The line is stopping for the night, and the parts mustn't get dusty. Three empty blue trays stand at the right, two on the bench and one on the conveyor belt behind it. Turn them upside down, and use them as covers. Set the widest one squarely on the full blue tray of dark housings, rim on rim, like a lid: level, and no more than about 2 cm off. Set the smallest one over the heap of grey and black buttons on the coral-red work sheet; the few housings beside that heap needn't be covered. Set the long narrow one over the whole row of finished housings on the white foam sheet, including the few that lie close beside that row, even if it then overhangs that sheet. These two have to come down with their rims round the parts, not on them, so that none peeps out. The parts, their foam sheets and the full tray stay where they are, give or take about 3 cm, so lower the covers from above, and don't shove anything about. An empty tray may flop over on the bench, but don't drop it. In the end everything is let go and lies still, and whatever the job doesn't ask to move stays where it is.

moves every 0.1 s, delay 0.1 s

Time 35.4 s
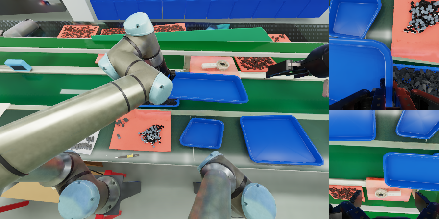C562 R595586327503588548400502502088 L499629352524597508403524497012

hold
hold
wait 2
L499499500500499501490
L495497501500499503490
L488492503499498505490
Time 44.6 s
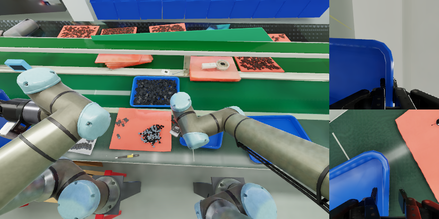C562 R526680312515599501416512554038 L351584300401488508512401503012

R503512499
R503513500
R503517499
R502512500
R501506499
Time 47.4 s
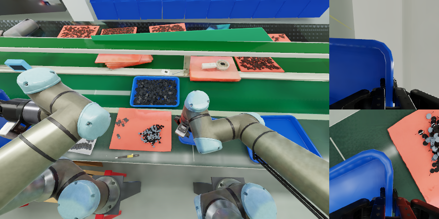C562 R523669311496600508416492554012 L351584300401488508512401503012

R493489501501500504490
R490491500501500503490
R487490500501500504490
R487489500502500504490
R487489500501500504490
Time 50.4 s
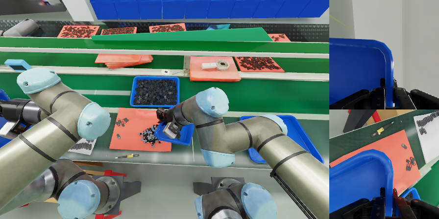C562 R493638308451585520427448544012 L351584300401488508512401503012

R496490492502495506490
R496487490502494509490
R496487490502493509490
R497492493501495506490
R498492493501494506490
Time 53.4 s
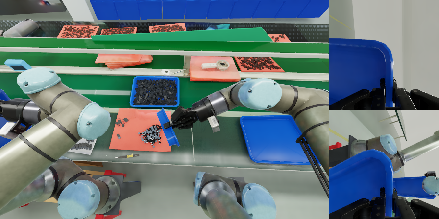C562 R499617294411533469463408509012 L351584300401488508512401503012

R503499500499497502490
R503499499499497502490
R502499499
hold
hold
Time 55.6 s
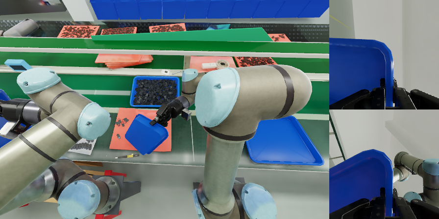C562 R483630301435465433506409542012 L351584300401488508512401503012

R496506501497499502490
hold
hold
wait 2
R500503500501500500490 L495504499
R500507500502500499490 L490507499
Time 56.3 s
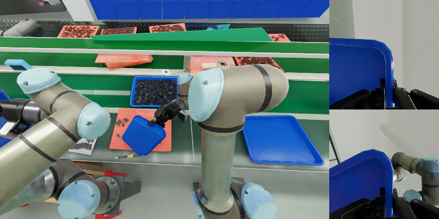C562 R482632301436462433507411544012 L351584300401488508512401503012

R500510500503500498490 L487510499500499500490
R500511501503500498490 L487510500500498500490
R501510501503500498490 L487511499
R501510501503500498490 L487510499500498500490
R501510501 L490512499
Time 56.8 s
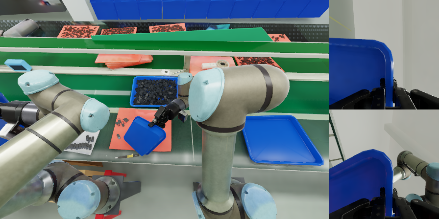C562 R482636301436467431505408540012 L345589300401488506512401503012

R500510500 L493514500
R500511500 L495517500
R500509500 L497512500
R500505500500501500514 L499512500
R500501500500501500508 L500513500
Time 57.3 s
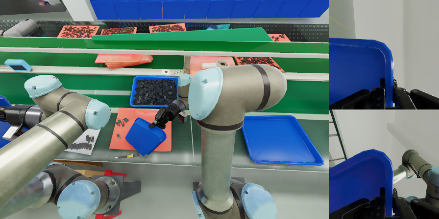C562 R482640301435468431504408539012 L343594300401488505512401503012

R500500500500501500508 L500514500
L500508500500499500514
L500503500500499500508
L500501499500499500508
hold
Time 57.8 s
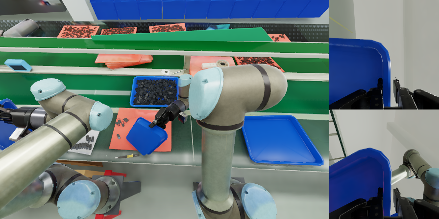C562 R482640301435468431504408539020 L343598300401488504512401504022

hold
hold
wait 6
R500503500507498496500
R501505500513496491500
R501506500515496490507 L505504500500500496505
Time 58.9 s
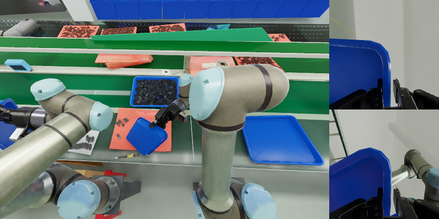C562 R482641301435476428499405532020 L343598300401488504512401504020

R502505500512497492507 L509507500500500492505
R502505501510497494506 L513510500500500489505
R502504501509497494500 L512510500500500489500
R502505501508497495500 L512511500500500490505
R502505501507498496500 L512511500500499491505
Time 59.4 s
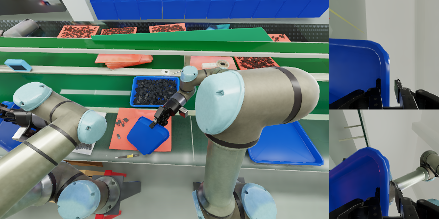C562 R483643302437495423488402516027 L348602300400503504497400503025

R502505501507498496500 L512511500500499492505
R502504501507498496500 L512511500500499492500
R502504501508498495500 L512511500501500492500
R501504500505498497500 L509508500500500494500
R501504500505498497508 L509509499500500494506
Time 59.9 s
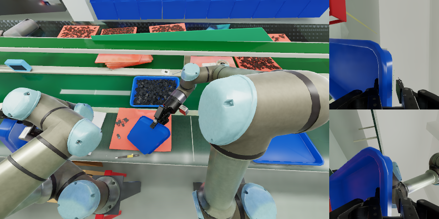C562 R484645302439508421481402504027 L353607299401515503485401503030

R501504501505498497508 L509510499500500494506
R502505502507498496507 L512513500501500492506
R502505501507498496500 L512512500500500492500
R502505501507498496500 L512512500500499492500
R502504501506498496500 L510510500500499494500
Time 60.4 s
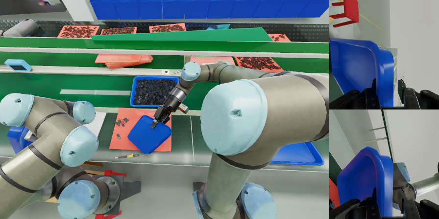C562 R484646303442519421476403495034 L358612299404526503474404503037

R502505501506498497500 L510511500500499494505
R502506501506498497500 L510512500500500493505
R502506501507498496500 L511514500500500492505
R502505501507498496500 L510513500501500492500
R502505501507498496500 L510513500500500492500
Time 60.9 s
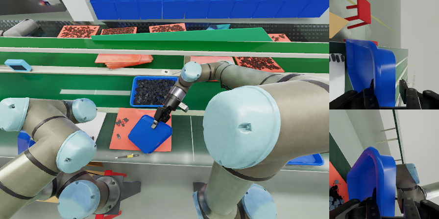C562 R485649304445530422471406484034 L363618299407537502463407502042

R502505501506498497500 L509511500500500493500
R502505501505498497508 L509512500500500495505
R502505501506498497508 L510512500501500496505
R501505502506498496508 L510513499500500496500
R501505501506498496500 L511513500500499496500
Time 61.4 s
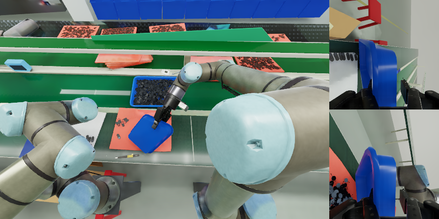C562 R486651304449540423467409475043 L367623299411545502455411501047

R501505501506498497500 L510513500500499496500
R502505501506498497500 L511513500500500496500
R502504501505499497500 L508510500500500496500
R503507504503499499507 L508511500
R505509506502499500507 L508511500
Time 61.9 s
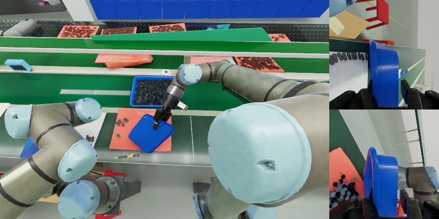C562 R487653305453548426464413467043 L371628299414551502449414501047

R507512509502498501507 L510513500
R507511509502498501500 L510513500
R507511509502498501500 L510513500
R507511509502498501500 L510513500
R507512510 L511513500
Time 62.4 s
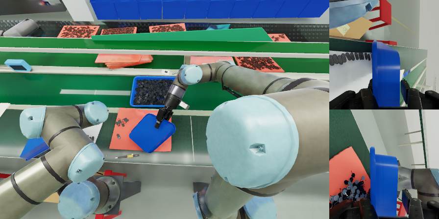C562 R490657308454549426466413464050 L376634299414551502450414501047

R506511509502499501500 L509512500
R505512508502499501506 L509512500501500501506
R505513507502499502506 L508512500501500501506
R506515507501498502505 L509513500501500501506
R506515507 L508514500
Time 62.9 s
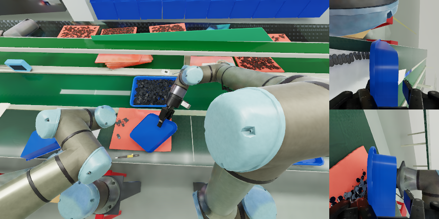C562 R493663312454550426469413461056 L380640299413550502450413500053

R506515507501499502500 L508514500
R505515508 L508514500
R506515508501499502500 L508513500
R505514507501499502500 L508513500
R504513506 L507514500
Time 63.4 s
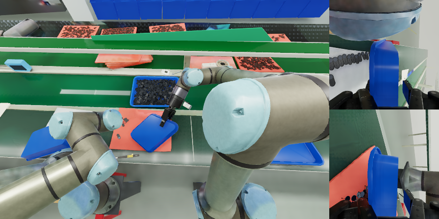C562 R495669315454549426472413460055 L384646299413550502450413500053

R503512504501499501500 L507514500
R502512503 L506515500
R503511503501499501500 L507515500
R502511504 L507515500
R503511503501500502500 L507515500
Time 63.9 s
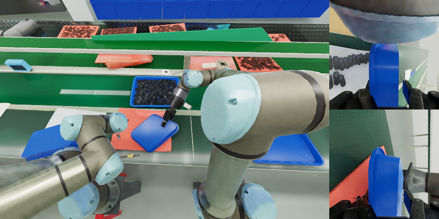C562 R497674316454550427474413458055 L387653299413550502450413500053

R502511502 L506515500
R502510502501500501500 L505513500
R501506502 L505513500501499500505
R501503501 L505514500501499500505
L505516500500500500505
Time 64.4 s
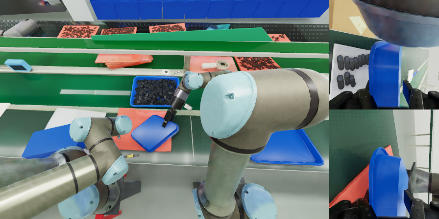C562 R497677317453550427475413457055 L389659299413550502450413499057

L505515500
L504514499
L504513499
L503512500
L503510500
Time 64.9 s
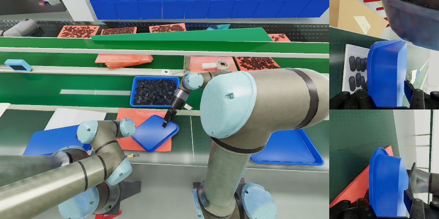C562 R497677317453550427475413457055 L391666299413550502450413500058

L503509500
L502507500
L502507500501499500500
L501507500
L501507500
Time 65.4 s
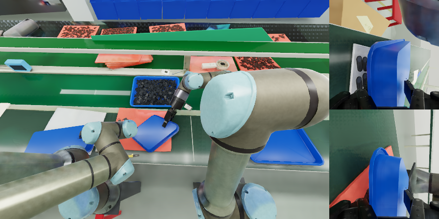C562 R497677317453550427475413457055 L392669299413550502450413499058

L501506500
L501505500
L501505500
L501504500
L500504500
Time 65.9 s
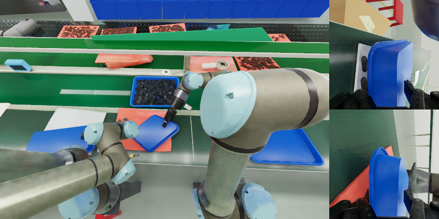C562 R497677317453550427475413457055 L393672299413550502450413499058

L500503500
L500503500
L500503500
L500503500
L501503500
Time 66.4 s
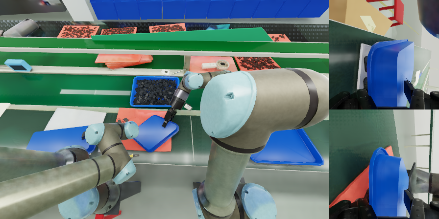C562 R497677317453550427475413457055 L393673299413550502450413499058

L501503500
L501503500
L500503500
L500502500
L500503500
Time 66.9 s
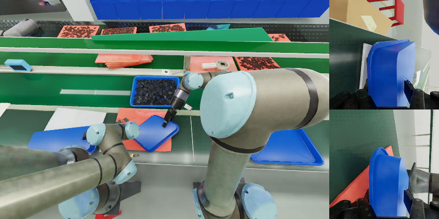C562 R497677317453550427475413457055 L393675299413550502450413499058

L500502500
L500502500
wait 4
R500500498
R501500497
R502500495
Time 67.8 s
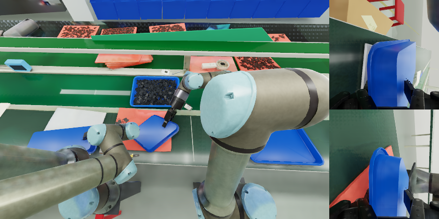C562 R497677317453550427475413457055 L393675299413550502450413499058

R502500496
R501500496
R501499497
R501499497
R501499497
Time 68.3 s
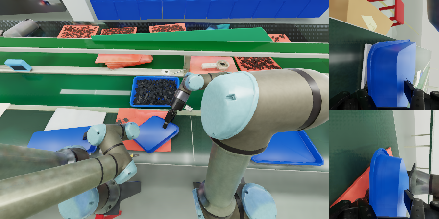C562 R498677315453550427475413457055 L393675299413550502450413499058

R501500497
R501499497
R502499497
R502499497
R502500497
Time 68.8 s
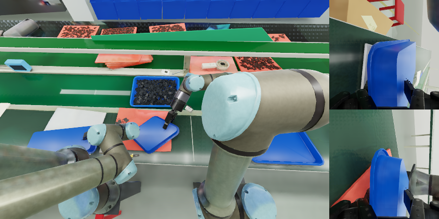C562 R498677314453550427475413457055 L393675299413550502450413499058

R501500497
R501499497
R501499497
R501499498
hold
